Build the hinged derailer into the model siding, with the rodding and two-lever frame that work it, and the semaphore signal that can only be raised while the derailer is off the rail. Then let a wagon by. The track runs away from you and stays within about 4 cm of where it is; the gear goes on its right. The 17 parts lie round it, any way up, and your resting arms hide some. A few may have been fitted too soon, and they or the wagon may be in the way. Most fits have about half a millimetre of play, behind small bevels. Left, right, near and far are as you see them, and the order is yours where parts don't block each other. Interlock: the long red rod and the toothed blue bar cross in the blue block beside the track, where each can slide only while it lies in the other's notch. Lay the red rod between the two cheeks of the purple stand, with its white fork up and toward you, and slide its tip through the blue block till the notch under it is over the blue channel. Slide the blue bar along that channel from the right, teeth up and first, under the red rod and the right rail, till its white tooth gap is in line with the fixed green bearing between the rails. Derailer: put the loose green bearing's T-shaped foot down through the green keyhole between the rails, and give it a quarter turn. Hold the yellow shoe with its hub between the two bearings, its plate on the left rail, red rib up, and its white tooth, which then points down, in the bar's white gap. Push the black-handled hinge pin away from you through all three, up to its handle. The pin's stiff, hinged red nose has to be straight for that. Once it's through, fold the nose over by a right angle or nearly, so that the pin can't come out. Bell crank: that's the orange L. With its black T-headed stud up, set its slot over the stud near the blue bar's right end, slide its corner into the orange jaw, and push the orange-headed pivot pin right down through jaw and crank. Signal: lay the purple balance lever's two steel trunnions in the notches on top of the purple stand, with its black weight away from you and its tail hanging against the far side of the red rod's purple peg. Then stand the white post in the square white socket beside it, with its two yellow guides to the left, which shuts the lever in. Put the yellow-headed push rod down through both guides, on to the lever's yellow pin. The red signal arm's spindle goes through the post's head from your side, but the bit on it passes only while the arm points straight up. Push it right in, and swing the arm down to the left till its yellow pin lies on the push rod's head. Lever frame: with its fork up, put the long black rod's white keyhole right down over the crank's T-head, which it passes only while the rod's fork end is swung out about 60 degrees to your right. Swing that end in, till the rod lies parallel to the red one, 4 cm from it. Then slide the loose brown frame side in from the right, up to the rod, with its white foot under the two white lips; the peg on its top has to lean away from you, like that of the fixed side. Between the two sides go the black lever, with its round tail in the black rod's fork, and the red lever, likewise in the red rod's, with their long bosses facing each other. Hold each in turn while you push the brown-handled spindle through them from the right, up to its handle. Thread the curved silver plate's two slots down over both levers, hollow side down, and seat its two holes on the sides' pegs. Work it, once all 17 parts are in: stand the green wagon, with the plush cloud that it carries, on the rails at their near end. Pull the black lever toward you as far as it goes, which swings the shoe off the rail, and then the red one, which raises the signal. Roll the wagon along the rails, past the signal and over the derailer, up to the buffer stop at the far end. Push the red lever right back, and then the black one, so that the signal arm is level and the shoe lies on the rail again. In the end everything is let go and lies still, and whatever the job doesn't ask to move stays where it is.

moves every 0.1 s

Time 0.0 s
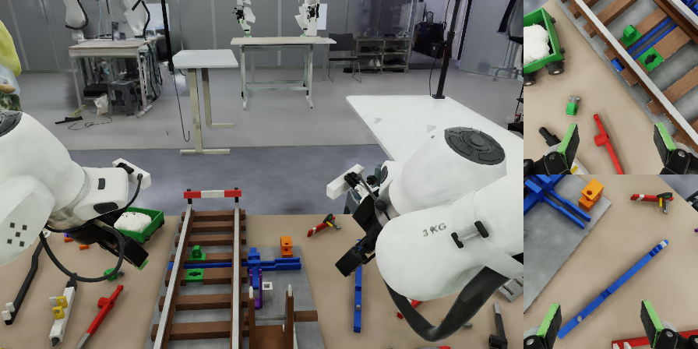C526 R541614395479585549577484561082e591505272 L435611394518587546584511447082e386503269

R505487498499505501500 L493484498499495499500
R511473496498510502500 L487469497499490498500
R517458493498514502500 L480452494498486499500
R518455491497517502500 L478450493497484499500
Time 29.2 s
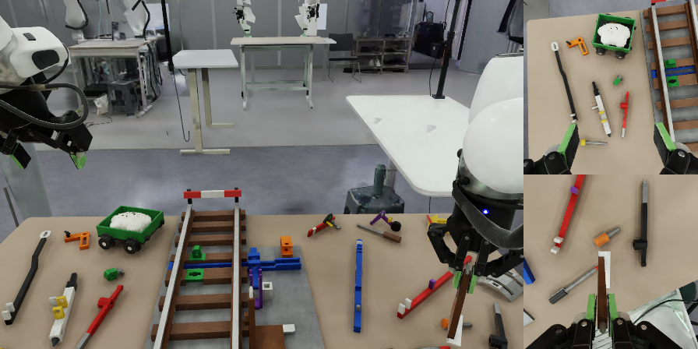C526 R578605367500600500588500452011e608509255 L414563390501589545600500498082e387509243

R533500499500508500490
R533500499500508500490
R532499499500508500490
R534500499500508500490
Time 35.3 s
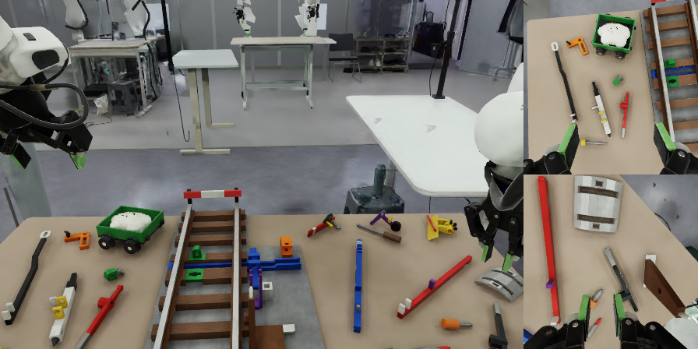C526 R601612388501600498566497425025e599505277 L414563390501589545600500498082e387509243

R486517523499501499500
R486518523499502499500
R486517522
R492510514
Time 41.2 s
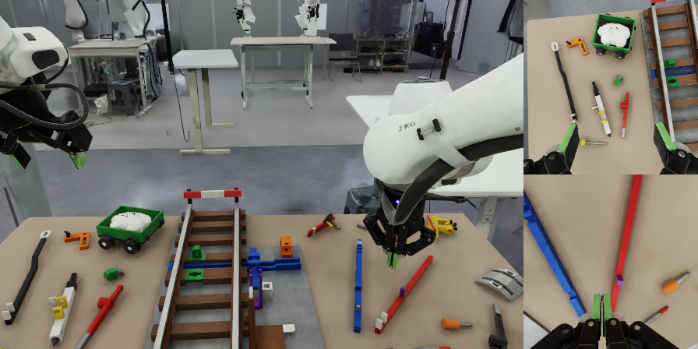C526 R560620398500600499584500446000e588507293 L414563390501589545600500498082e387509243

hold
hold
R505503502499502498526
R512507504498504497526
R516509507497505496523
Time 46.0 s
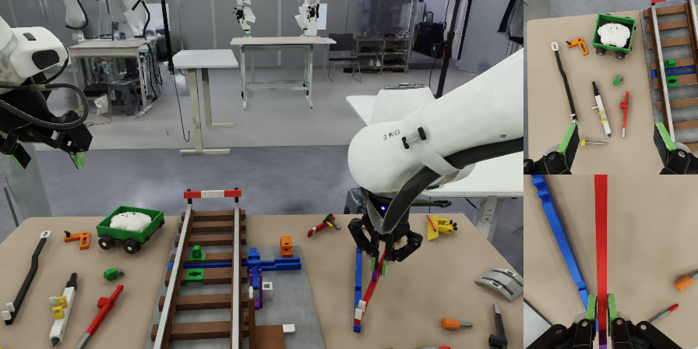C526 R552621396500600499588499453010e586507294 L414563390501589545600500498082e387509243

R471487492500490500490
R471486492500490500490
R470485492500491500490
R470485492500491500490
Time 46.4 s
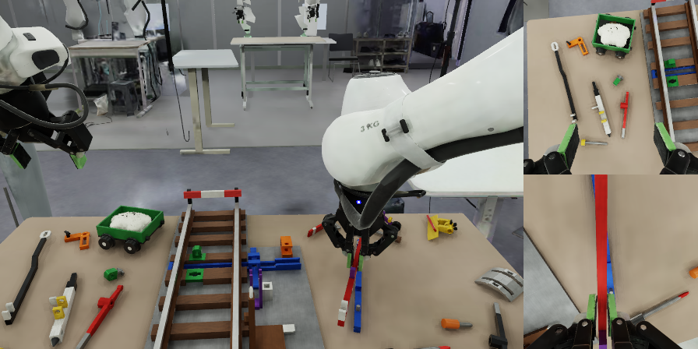C526 R539616393501600499594499466010e585507292 L414563390501589545600500498082e387509243

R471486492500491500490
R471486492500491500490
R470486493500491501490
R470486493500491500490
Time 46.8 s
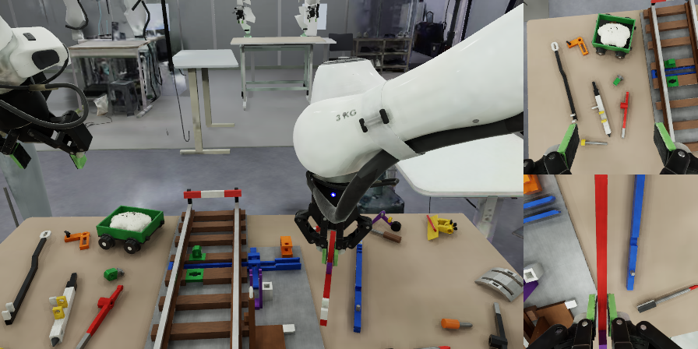C526 R526610389500600500598500479010e583507291 L414563390501589545600500498082e387509243

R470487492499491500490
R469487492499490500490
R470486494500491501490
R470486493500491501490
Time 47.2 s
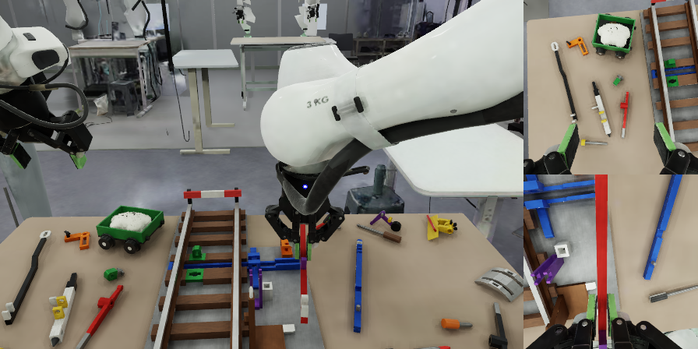C526 R513604386500600500600500493010e580507292 L414563390501589545600500498082e387509243

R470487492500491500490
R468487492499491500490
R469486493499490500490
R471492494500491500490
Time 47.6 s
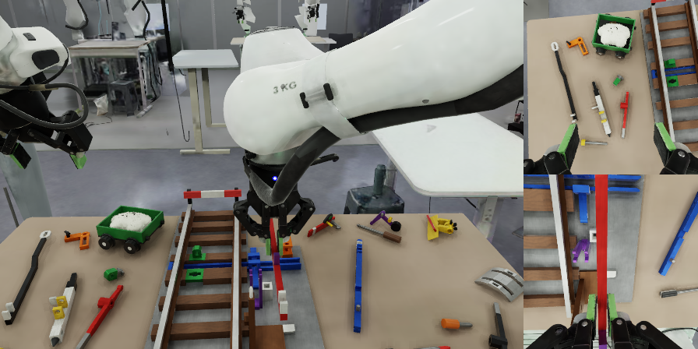C526 R501599382500600499600500507010e577508294 L414563390501589545600500498082e387509243

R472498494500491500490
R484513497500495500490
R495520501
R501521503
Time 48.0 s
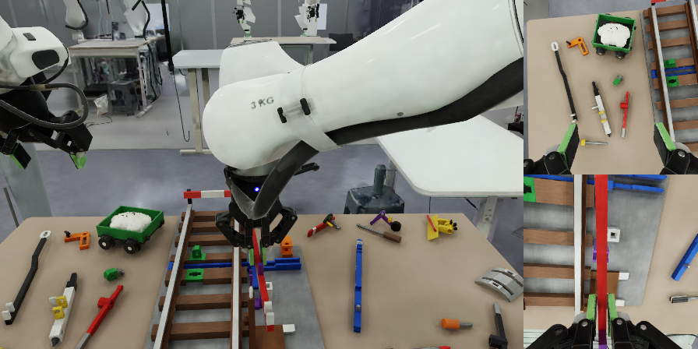C526 R495604381501600499599499513010e574509296 L414563390501589545600500498082e387509243

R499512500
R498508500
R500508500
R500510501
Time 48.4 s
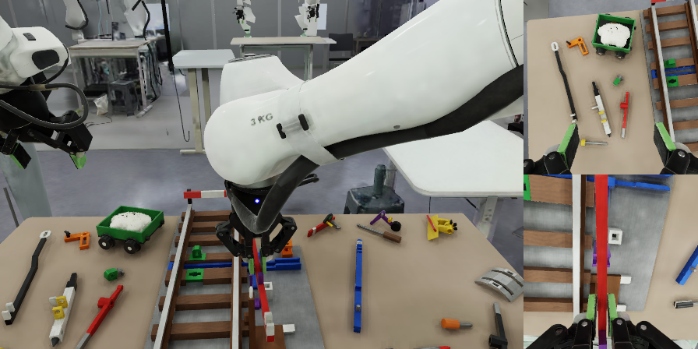C526 R495609380501600499599500513010e573510297 L414563390501589545600500498082e387509243

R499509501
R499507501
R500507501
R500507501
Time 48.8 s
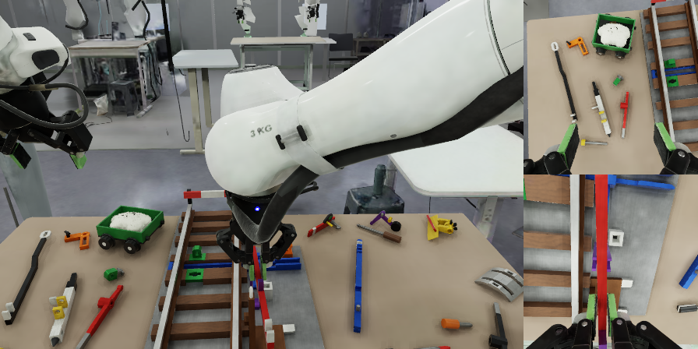C526 R495612380501600499599500513010e573510298 L414563390501589545600500498082e387509243

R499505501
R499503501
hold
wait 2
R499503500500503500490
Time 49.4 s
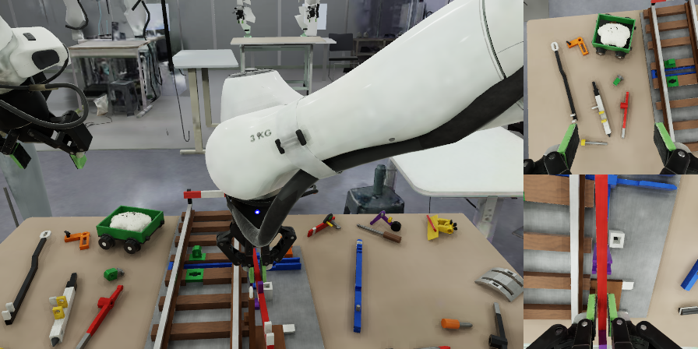C526 R495613381500600499599500512010e572510298 L414563390501589545600500498082e387509243

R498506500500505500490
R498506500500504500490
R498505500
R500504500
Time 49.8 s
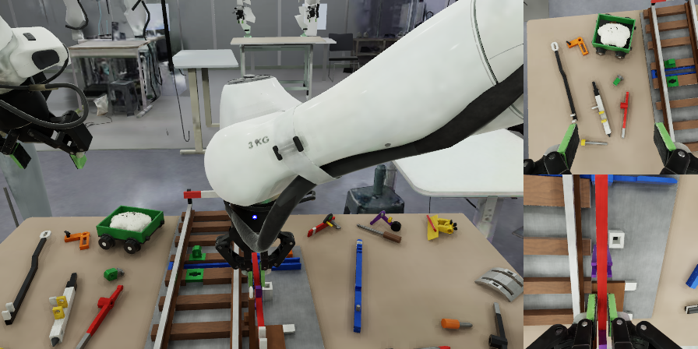C526 R494615380501600499600499508010e572511299 L414563390501589545600500498082e387509243

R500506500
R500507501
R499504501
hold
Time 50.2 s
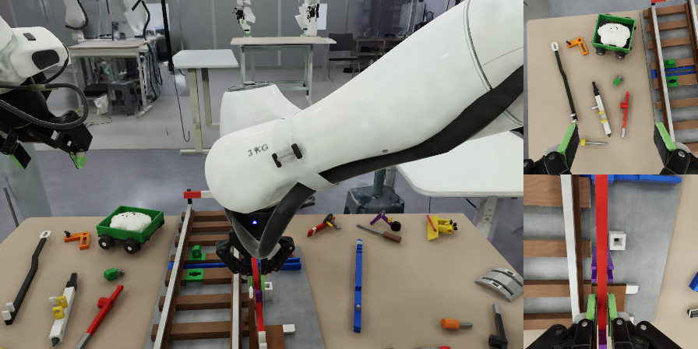C526 R494617381501600499600500508010e571511300 L414563390501589545600500498082e387509243

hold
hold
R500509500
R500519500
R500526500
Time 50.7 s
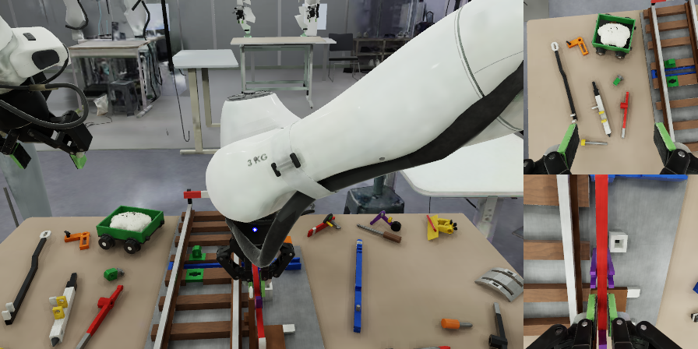C526 R494622380501600499600499508010e570512301 L414563390501589545600500498082e387509243

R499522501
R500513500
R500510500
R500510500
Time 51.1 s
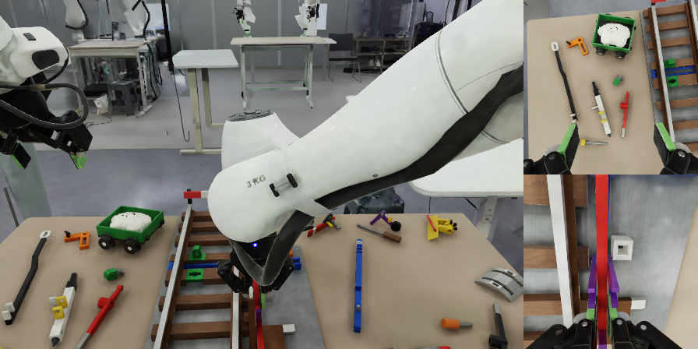C526 R494628380501600499600499508010e569513303 L414563390501589545600500498082e387509243

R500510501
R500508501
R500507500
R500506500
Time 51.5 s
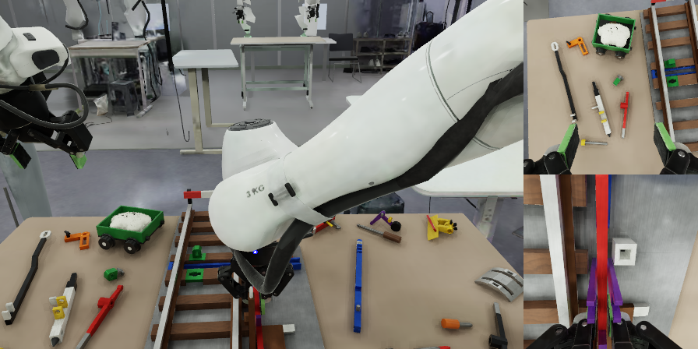C526 R494631380501600499600499508010e568513304 L414563390501589545600500498082e387509243

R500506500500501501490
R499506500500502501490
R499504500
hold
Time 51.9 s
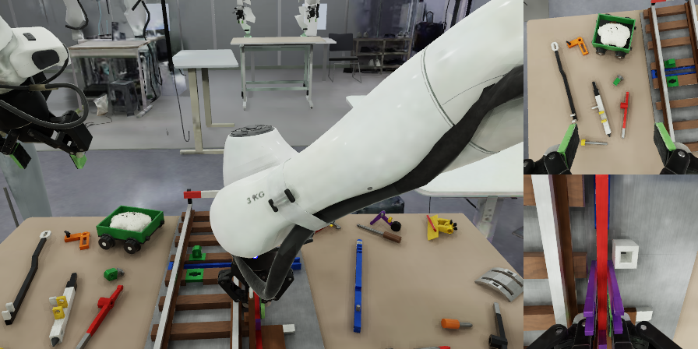C526 R494633380500600499600500506010e567514304 L414563390501589545600500498082e387509243

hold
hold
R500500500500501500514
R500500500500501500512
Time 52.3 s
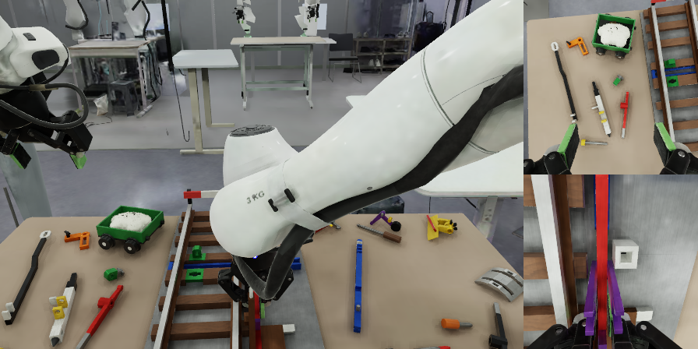C526 R494633381500600499600500506014e567514304 L414563390501589545600500498082e387509243

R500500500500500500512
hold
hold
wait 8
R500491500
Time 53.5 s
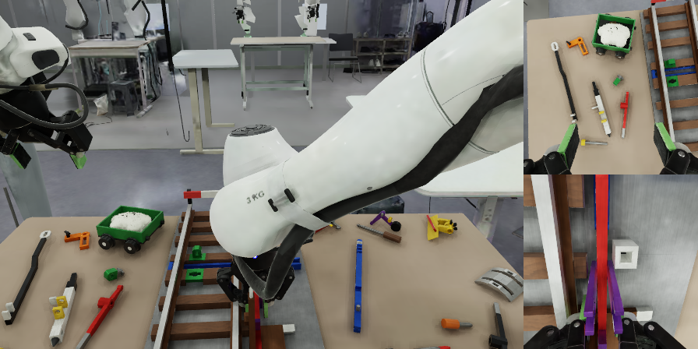C526 R494633381500600499600500506022e568514304 L414563390501589545600500498082e387509243

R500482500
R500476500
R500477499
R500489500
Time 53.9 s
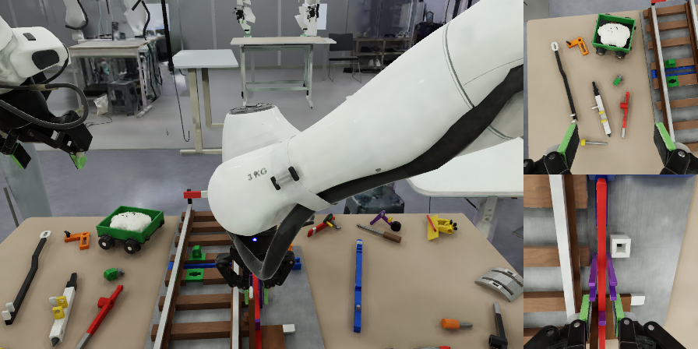C526 R494624381500600499600500506022e570512301 L414563390501589545600500498082e387509243

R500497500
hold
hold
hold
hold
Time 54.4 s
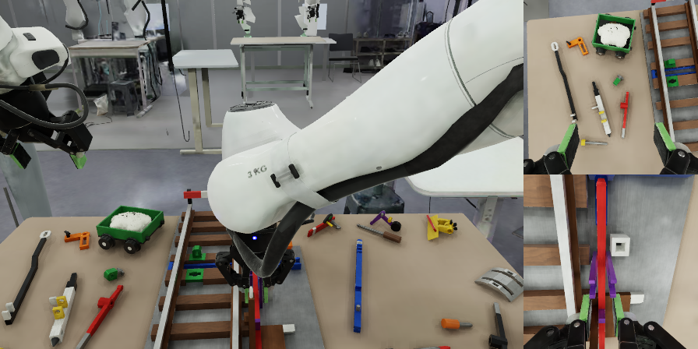C526 R494624380500600499600500506022e570512301 L414563390501589545600500498082e387509243

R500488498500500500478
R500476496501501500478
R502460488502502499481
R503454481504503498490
